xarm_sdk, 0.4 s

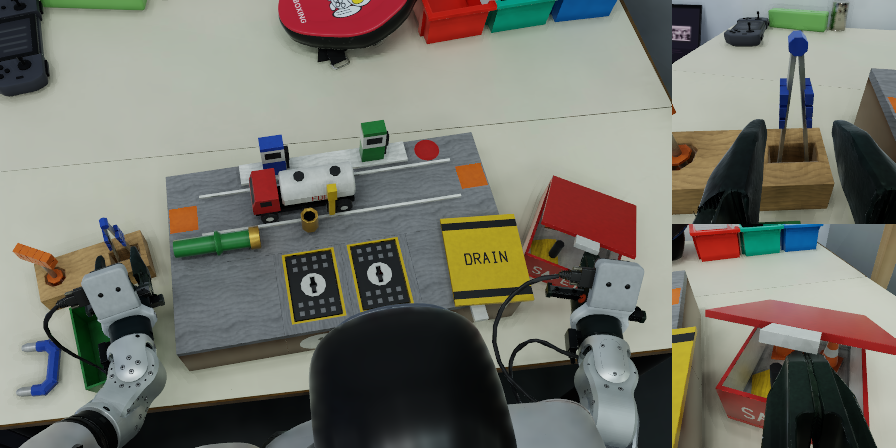R 239 -313 114, 93 -29 -22, -29 -96 3, 0. L 330 287 97, 97 20 -14, 20 -98 1, 35. Camera -55 55 849, 46 -7 -88, -14 -99 0
right.set_servo_cartesian([238.7, -312.9, 114.1, 172.1, -77.1, -9.3])
right.set_gripper_position(0)
left.set_servo_cartesian([330.2, 286.7, 96.6, 177.6, -82.0, 14.2])
left.set_gripper_position(369)

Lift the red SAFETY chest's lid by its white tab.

right.set_servo_cartesian([292.7, -340.4, 181.7, 177.6, -80.6, -20.2])
left.set_servo_cartesian([330.2, 286.4, 96.5, 177.6, -82.1, 14.2])
left.set_gripper_position(376)
